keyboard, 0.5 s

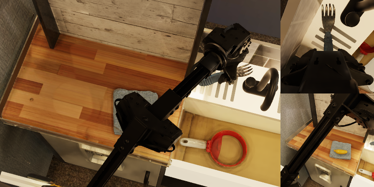R 180 815 369, -1 100 0, 30 0 -95, 39. Camera 999, 0 93 36, 100 0 0

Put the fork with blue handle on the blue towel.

> d1 f33 w4
